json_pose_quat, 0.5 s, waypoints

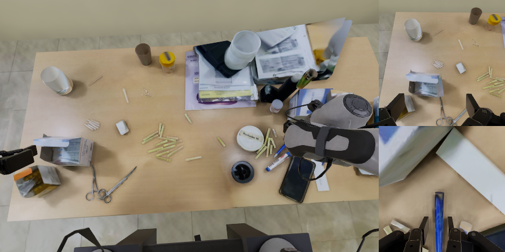R 417 -425 22, 0 1 -100, -76 -65 0, 32. L 347 364 388, 49 -1 -87, 0 -100 1, 88. Camera 235 -11 839, 31 -2 -95, -6 -100 0
{"right": {"position": [0.417, -0.425, 0.022], "rotation": [0.002, -0.907, 0.420, 0.003], "gripper": 0.032}, "left": {"position": [0.347, 0.364, 0.388], "rotation": [0.006, 0.967, 0.003, 0.254], "gripper": 0.088}}

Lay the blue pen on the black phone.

{"right": {"position": [0.417, -0.426, 0.011], "rotation": [-0.001, -0.910, 0.414, 0.001]}}
